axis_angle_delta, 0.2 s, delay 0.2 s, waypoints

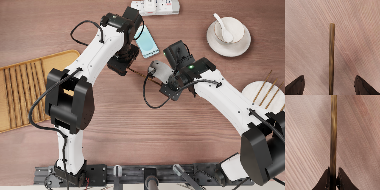R 292 -57 93, 16 28 -95, 86 -51 -1, 6. L 374 87 90, -3 2 -100, 86 -50 -3, 59. Camera 16 18 889, 30 1 -95, -1 -100 -1

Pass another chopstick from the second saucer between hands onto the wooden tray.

right position: 0.1 0.4 0.2; rotation: 0.56 -0.14 0.82 0.5; gripper: 0.0
left position: -0.4 -0.7 0.2; rotation: -0.88 0.07 0.46 1.0; gripper: 5.8
